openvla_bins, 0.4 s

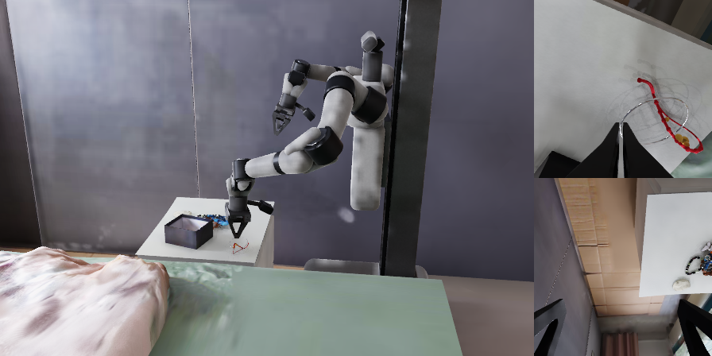R 42 -178 2129, -31 89 34, -15 31 -94, 90. L -95 177 1829, -6 94 33, 21 34 -92, 3. Camera 833, 0 -94 -34

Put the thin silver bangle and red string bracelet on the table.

128 128 128 128 128 128 253 129 134 131 128 129 127 47
